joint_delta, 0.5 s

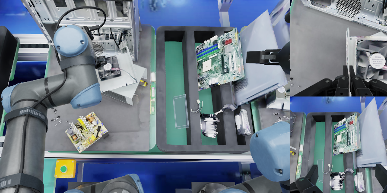R joints -73 -54 -111 -77 83 15, 373 -288 435, 48 1 -88, 0 -100 -2, 88. L joints -75 -80 -126 -50 91 -2, 459 215 195, 23 7 -97, 28 -96 0, 3. Camera 73 22 985, 34 0 -94, 0 -100 0

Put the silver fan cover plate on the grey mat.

L639496568424451711497
